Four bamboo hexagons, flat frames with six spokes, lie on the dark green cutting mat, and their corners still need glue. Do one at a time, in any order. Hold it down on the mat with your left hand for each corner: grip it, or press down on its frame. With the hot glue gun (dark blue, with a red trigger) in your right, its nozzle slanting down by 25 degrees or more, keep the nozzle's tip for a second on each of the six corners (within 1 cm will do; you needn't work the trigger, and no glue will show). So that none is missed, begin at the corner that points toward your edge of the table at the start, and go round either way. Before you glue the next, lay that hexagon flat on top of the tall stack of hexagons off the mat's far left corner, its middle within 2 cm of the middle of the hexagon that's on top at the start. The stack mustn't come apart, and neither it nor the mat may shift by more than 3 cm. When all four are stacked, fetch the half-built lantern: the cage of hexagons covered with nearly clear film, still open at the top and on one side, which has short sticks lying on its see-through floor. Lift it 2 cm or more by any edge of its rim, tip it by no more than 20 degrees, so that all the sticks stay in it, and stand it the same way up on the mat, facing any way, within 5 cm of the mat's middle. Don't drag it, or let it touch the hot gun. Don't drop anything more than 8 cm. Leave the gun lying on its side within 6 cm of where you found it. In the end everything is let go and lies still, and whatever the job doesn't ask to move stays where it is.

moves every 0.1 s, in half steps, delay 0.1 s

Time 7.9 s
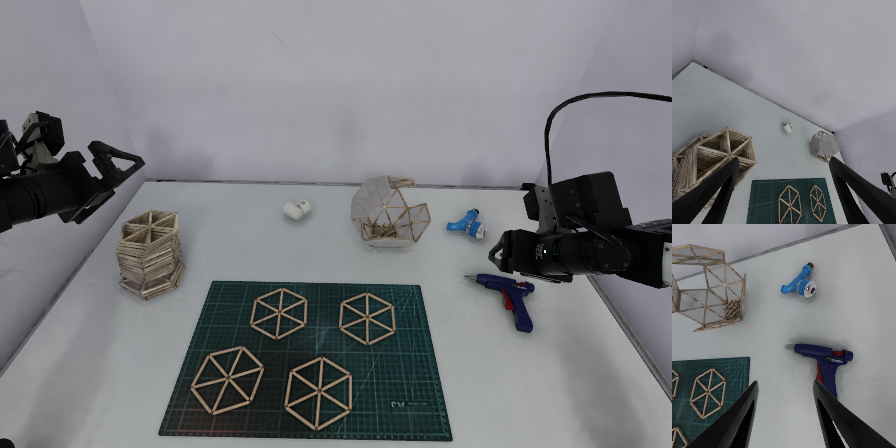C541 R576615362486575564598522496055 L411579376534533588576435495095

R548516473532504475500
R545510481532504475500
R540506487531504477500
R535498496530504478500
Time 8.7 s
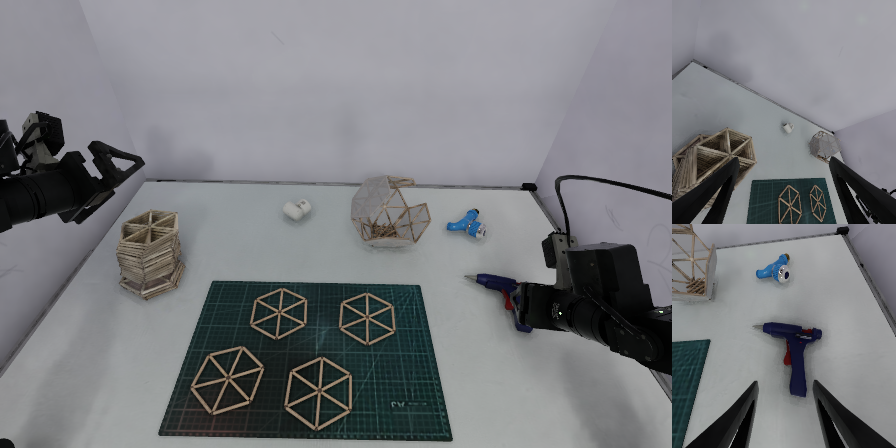C541 R585625352498568573600507496055 L411579376534533588576435495095

R518490500518502489500
R517488502518502489500
R515486505518502489500
R516486506518504489500
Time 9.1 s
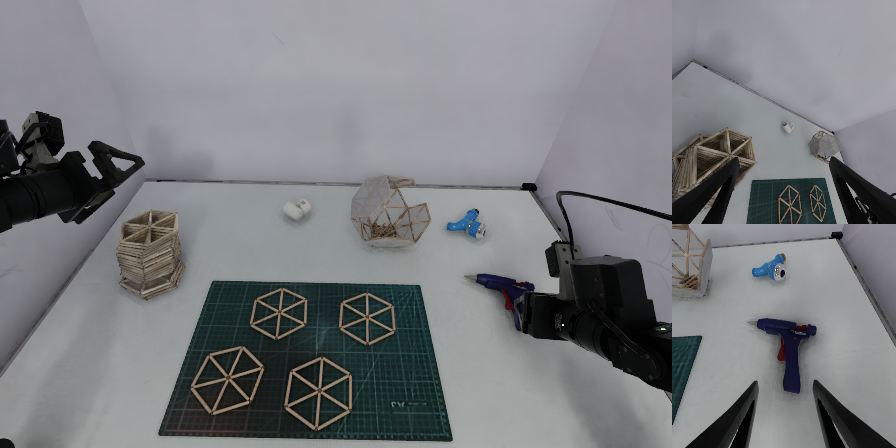C541 R587627350501566575600504496055 L411579376534533588576435495095

R515486505516504490500
R512482508515502492500
R509480511514502493500
R508476512512502495500
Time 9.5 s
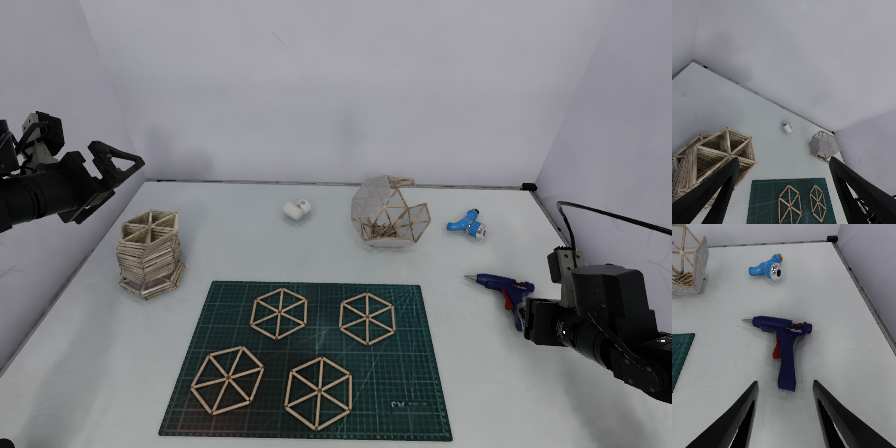C541 R588628349502565576600502495055 L411579376534533588576435495095

R506478511512502495500
R508480509510502495500
R508480509510502495500
R506484508510502495500
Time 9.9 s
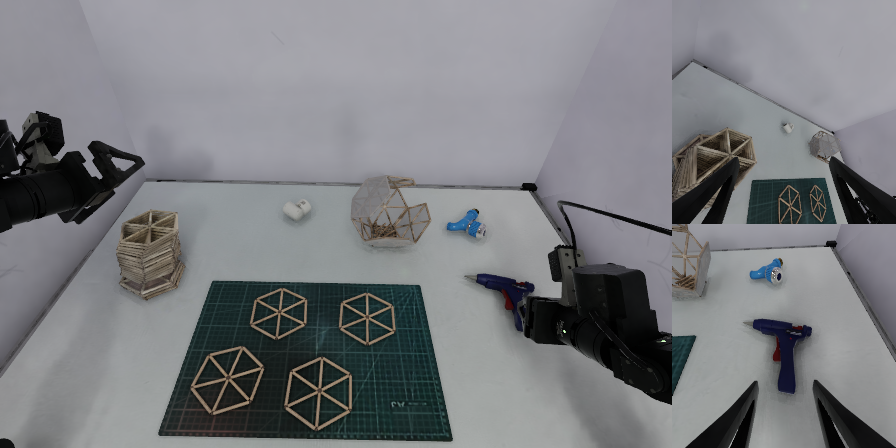C541 R588627350503563578600501495055 L411579376534533588576435495095

R505488507505502497500
R503496503
hold
hold
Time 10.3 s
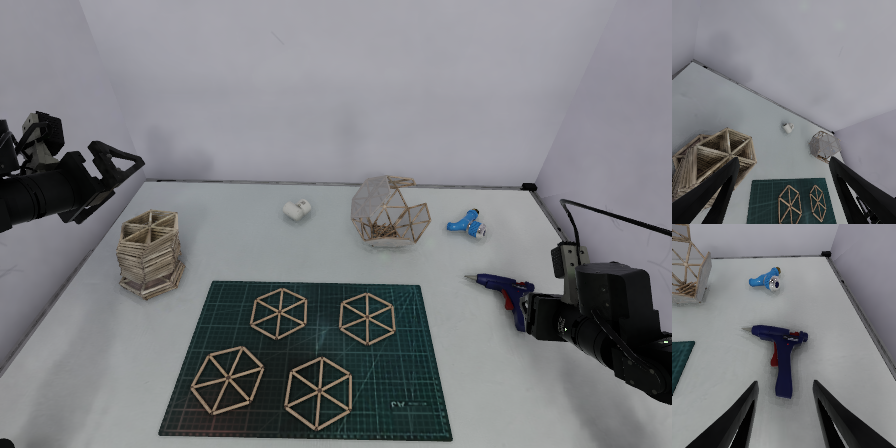C541 R589625351505561579600499494055 L411579376534533588576435495095

hold
hold
R499524507
R499548513
R500566516
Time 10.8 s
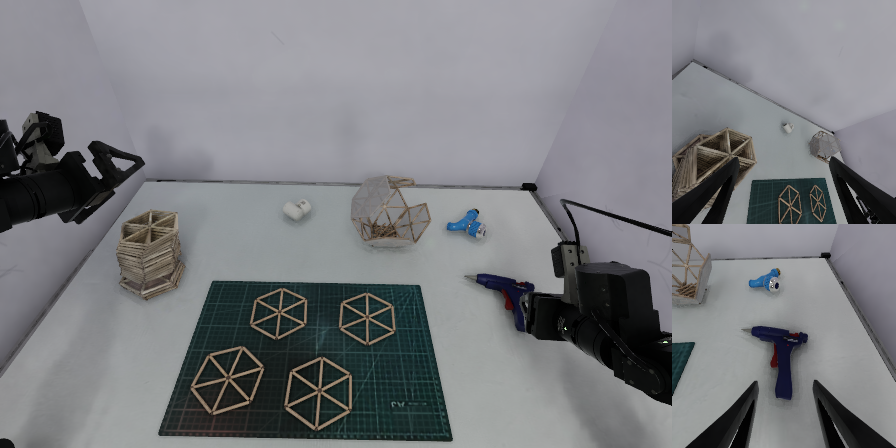C541 R588627352505560580600499494055 L411579376534533588576435495095

R500568516
R497542521507498504500
R497524524512498505500
R499518523512498505500
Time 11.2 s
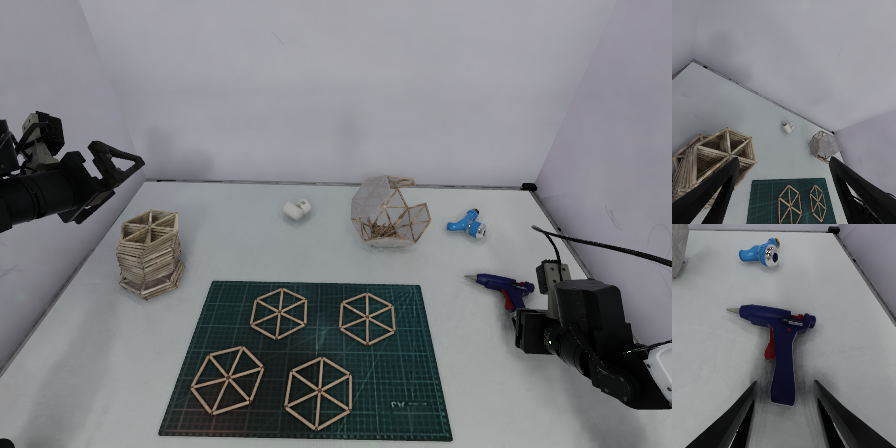C541 R589639352506564577600497495055 L411579376534533588576435495095

R496520520509498505500
R495512515506498505500
R496504510505498504500
R496496507505498504500
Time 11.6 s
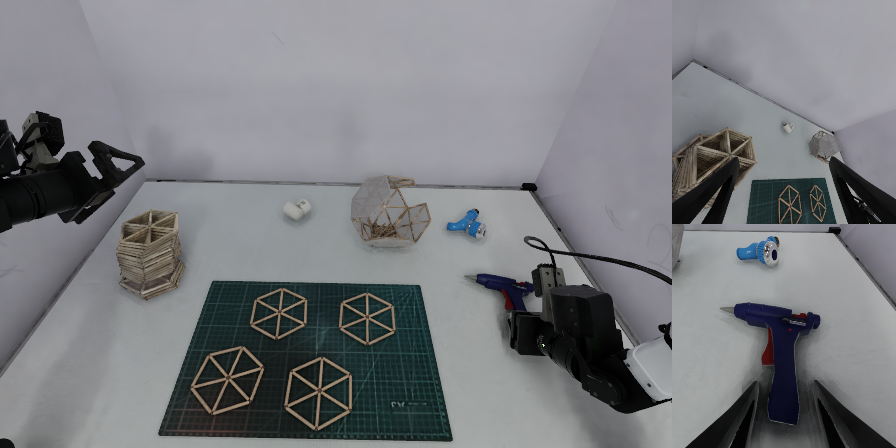C541 R589641354506561579600498494055 L411579376534533588576435495095

hold
R498504499499498504460
R500504497497498503460
R500494497497498503460
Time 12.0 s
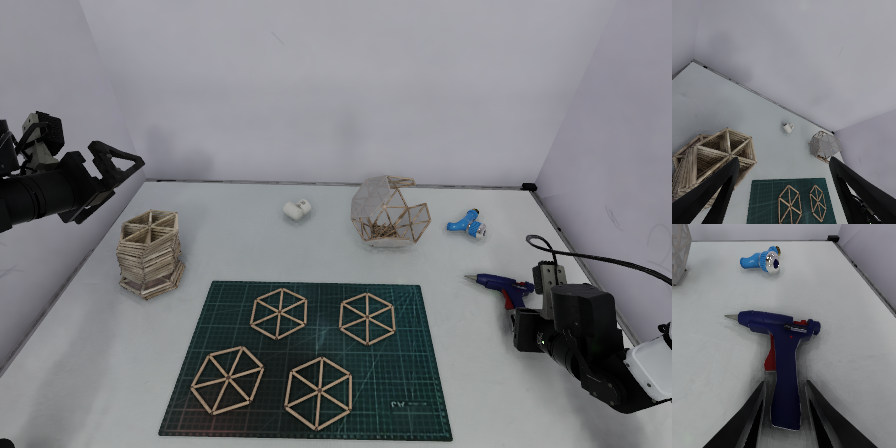C541 R588640355505559580600499495030 L411579376534533588576435495095

R500482497497500503471
R500456497496500502471
R500432500499500502471
R498440506
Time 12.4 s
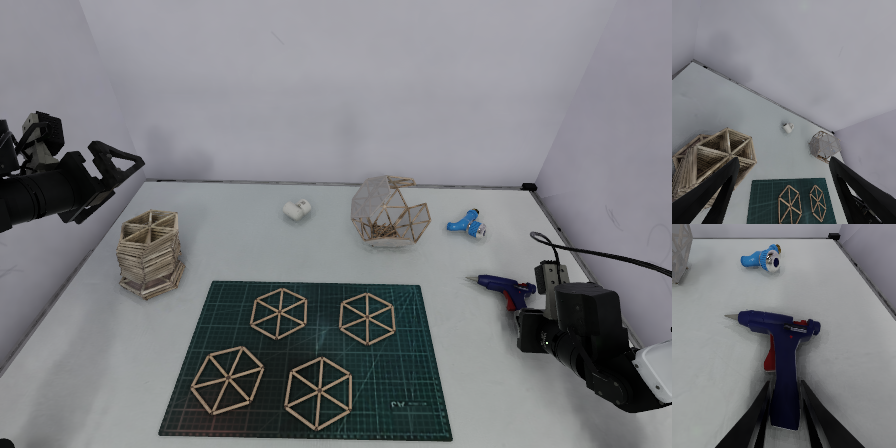C541 R589636353505561579600498495030 L411579376534533588576435495095

R496460510
R498490506
hold
R498490511
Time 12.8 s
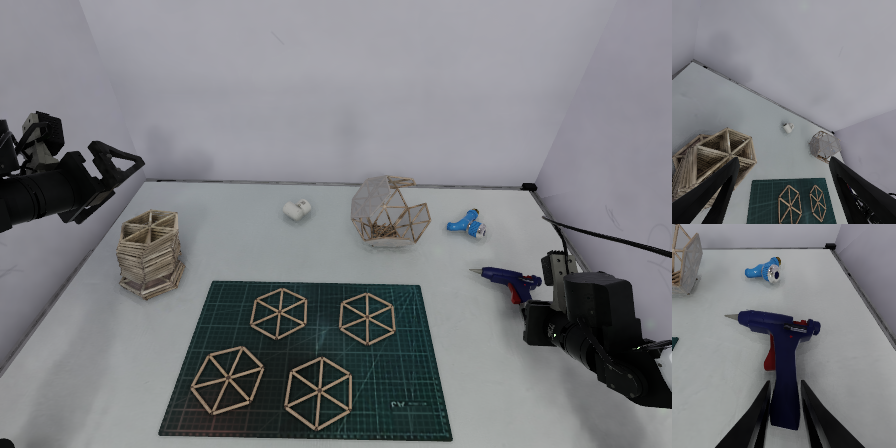C541 R589633353505562579600498495030 L411579376534533588576435495095

R497484516
R496482517505500504490
R497484513
R499492507
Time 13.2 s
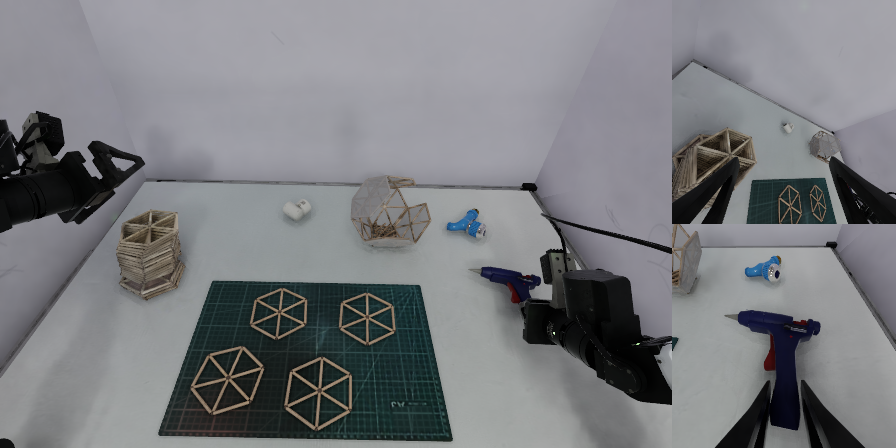C541 R588632354504561579600499496030 L411579376534533588576435495095

hold
hold
hold
hold
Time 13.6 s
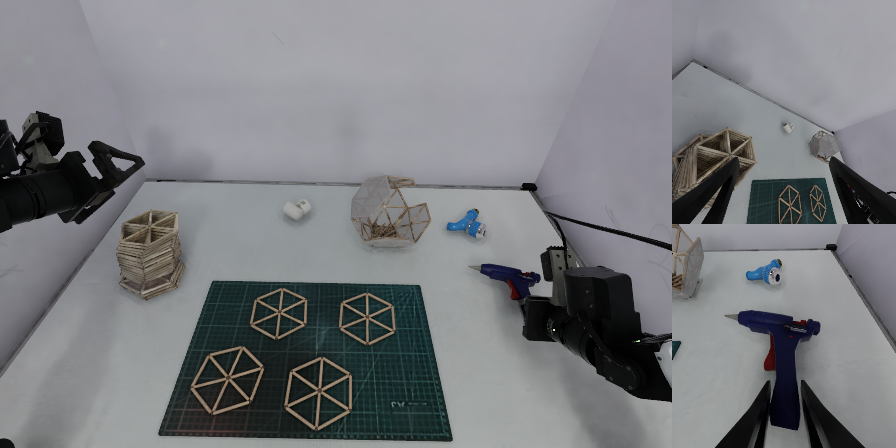C541 R588632354504561579600499496030 L411579376534533588576435495095

R489488498501496498490 L504506493502508504460
R477478496503494497490 L510510485505516510460
R454460492507484495490 L519520472508528518460
R437446490509478492490 L530524460512540523464
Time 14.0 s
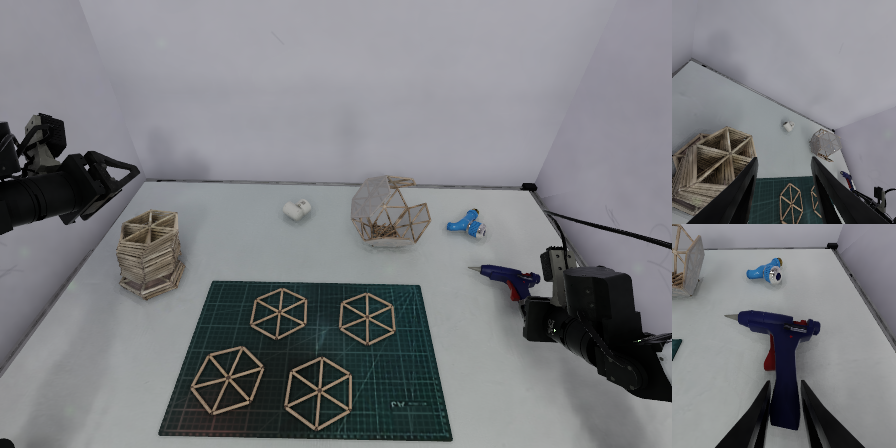C541 R586630354502561579600499498030 L412582375537535586577437493050

R428446488512474489490 L532518454517548526470
R428454485512472484490 L535512451520552528487
R428468482511468478490 L537514448522556530500
R426476481513464476490 L542518446521556531500
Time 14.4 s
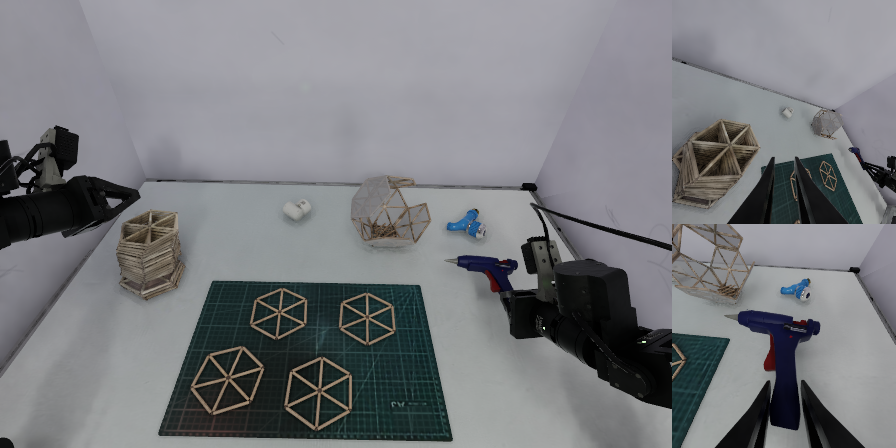C541 R573622352489556582599496515030 L415586369549536579581447474021

R422478483517460475490 L541522443519558530500
R418476487520458477490 L540526442519558530500
R414472489524456478490 L538528441518558529500
R410472493526454480490 L538530438518558529500
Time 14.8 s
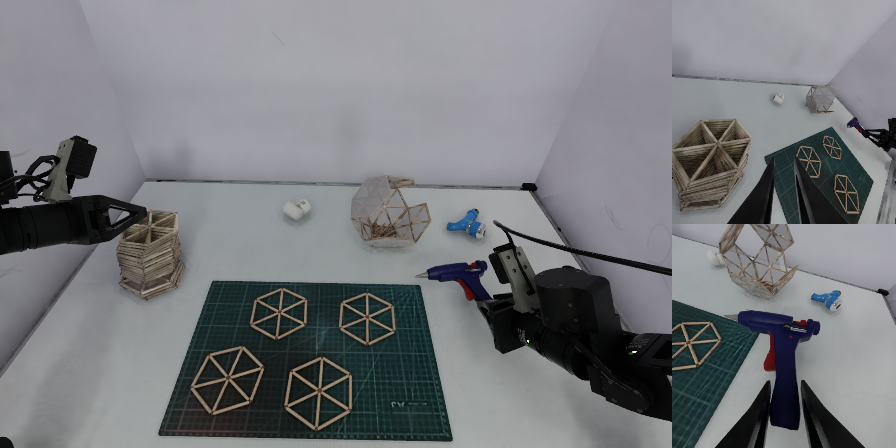C541 R561621348477554581592486536030 L420590363562538569578462451021

R406474492526452480490 L540532436516558527500
R402470494526450483490 L538534438516556527500
R397468490526448485490 L537532439515556526500
R394466490526448485490 L538532441515558526500
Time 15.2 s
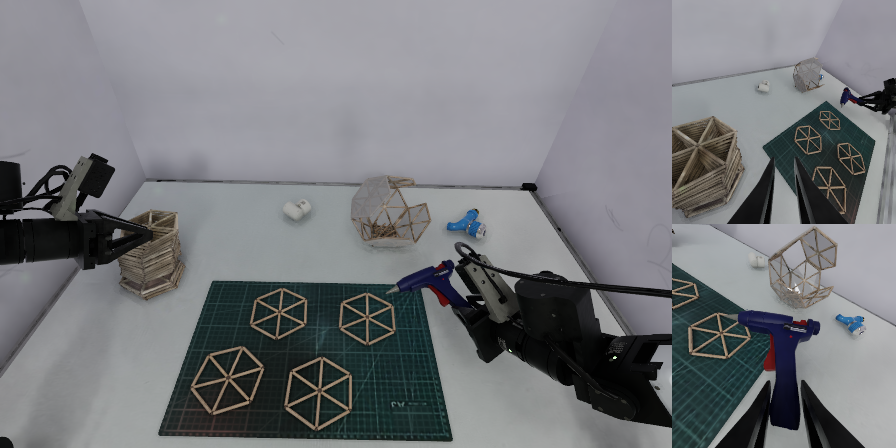C541 R548620346464551578580474555030 L424595355570544556569477431021

R393468486526446485490 L540528442515558526500
R391470485526446485490 L541520443516560524500
R394472482525446487490 L541514443516560524500
R392472481523446486490 L540516442517558523500
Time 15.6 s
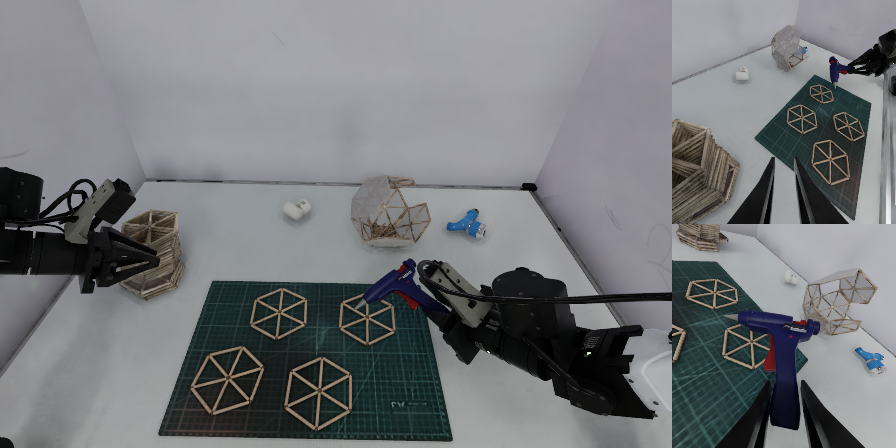C541 R534618344449549571561463570030 L428602348575553540552490415021

R392476478522448487490 L538518441514558523500
R392478478522448487490 L537520442514556523500
R393492473520454489490 L533522447515554526500
R397498472516458490490 L529526448515554526500
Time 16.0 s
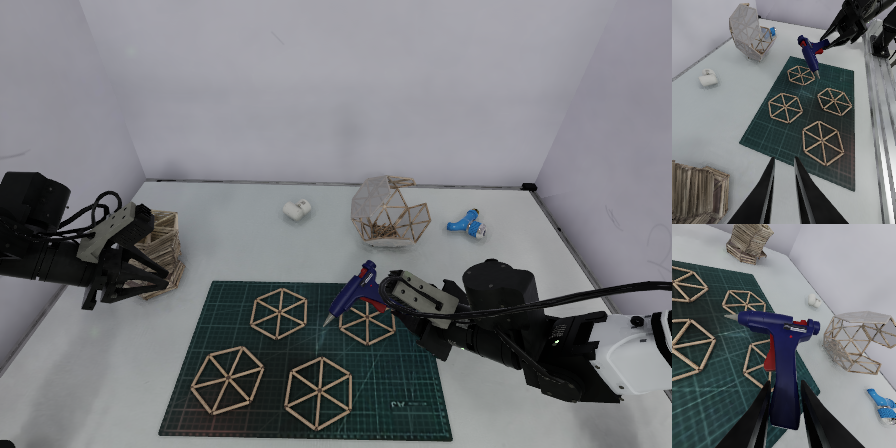C541 R520617342438548562542453578030 L434606340576560524529501404021

R397506472514466493490 L526528449513552527500
R399506473514472496490 L525528450513552527500
R401512477513480501490 L523528449513550527500
R405518478510486504490 L522528450515550529500
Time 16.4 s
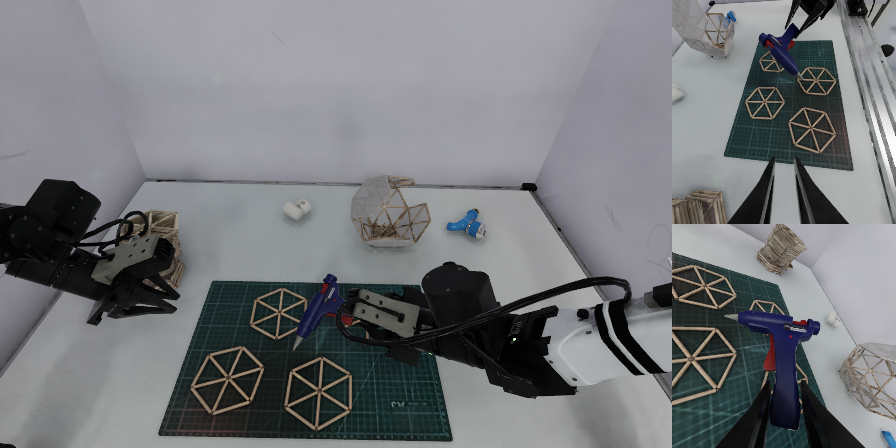C541 R505620337432550553527449582030 L438612333571569509503510401021

R434508488509494505490 L521528452513548527500
R461494496509498505490 L521530452512548529500
R483480504509502508490 L521532452512548529500
R486478504509502508490 L519534453512548529500
